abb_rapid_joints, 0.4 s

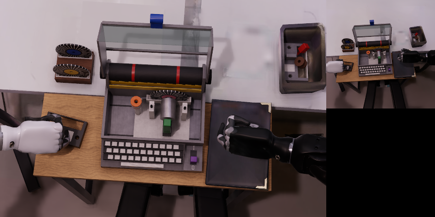R joints -60 -60 73 -9 -87 -9 -29, 449 -183 153, 56 27 -78, -26 96 14, 22, tips -28 93 160, -33 138 175, -34 100 113, -51 109 108, -69 116 101. L joints -59 60 -81 19 90 -20 51, 468 230 55, 59 -9 -80, -25 -97 -8, 37, tips -11 106 153, -10 170 148, 8 124 97, 22 122 94, 44 125 93. Camera 157 -28 1267, 28 -1 -96, -2 -100 0
T_ROB_R: MoveAbsJ [-60.4,-59.8,72.6,-9.1,-86.5,-9.1,-28.8], vmax, fine, tool0;
T_ROB_R: g_MoveTo 22.0;
T_ROB_R: Set_thumb [-28.2,93.3,159.8];
T_ROB_R: Set_index [-32.8,138.0,174.8];
T_ROB_R: Set_middle [-34.5,99.7,112.9];
T_ROB_R: Set_ring [-50.7,108.5,108.0];
T_ROB_R: Set_little [-69.5,116.0,100.9];
T_ROB_L: MoveAbsJ [-58.5,60.0,-81.0,19.3,89.6,-20.4,51.4], vmax, fine, tool0;
T_ROB_L: g_MoveTo 37.0;
T_ROB_L: Set_thumb [-10.9,105.6,153.0];
T_ROB_L: Set_index [-9.9,169.7,147.7];
T_ROB_L: Set_middle [7.6,123.8,97.0];
T_ROB_L: Set_ring [22.5,122.4,93.5];
T_ROB_L: Set_little [44.0,125.0,93.5];

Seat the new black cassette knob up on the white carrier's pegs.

T_ROB_R: MoveAbsJ [-62.8,-60.1,75.1,-11.1,-87.5,-8.7,-29.7], vmax, fine, tool0;
T_ROB_R: g_MoveTo 28.7;
T_ROB_R: Set_thumb [-28.1,93.5,159.7];
T_ROB_R: Set_index [-32.8,137.6,174.6];
T_ROB_R: Set_middle [-34.4,99.7,112.8];
T_ROB_L: MoveAbsJ [-63.4,58.2,-89.8,24.4,87.8,-18.1,58.1], vmax, fine, tool0;
T_ROB_L: g_MoveTo 43.1;
T_ROB_L: Set_thumb [-10.9,105.9,153.0];
T_ROB_L: Set_index [-9.8,169.3,147.7];
